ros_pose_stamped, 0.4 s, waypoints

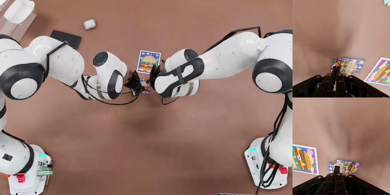R 359 -15 32, 9 43 -90, -100 1 -10, 0. L 326 20 30, 0 -43 -90, 100 3 -1, 0. Camera -187 17 1302, 34 -1 -94, -3 -100 0
right_pose: {position: {x: 0.3588, y: -0.0154, z: 0.0320}, orientation: {x: -0.692, y: 0.687, z: 0.121, w: 0.189}}
right_gripper: {position: 0.0002}
left_pose: {position: {x: 0.3256, y: 0.0199, z: 0.0297}, orientation: {x: 0.680, y: 0.700, z: -0.156, w: 0.153}}
left_gripper: {position: 0.0000}

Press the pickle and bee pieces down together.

right_pose: {position: {x: 0.3552, y: -0.0171, z: 0.0195}, orientation: {x: -0.692, y: 0.686, z: 0.120, w: 0.190}}
right_gripper: {position: 0.0005}
left_pose: {position: {x: 0.3226, y: 0.0229, z: 0.0191}, orientation: {x: 0.680, y: 0.700, z: -0.155, w: 0.152}}
left_gripper: {position: 0.0001}
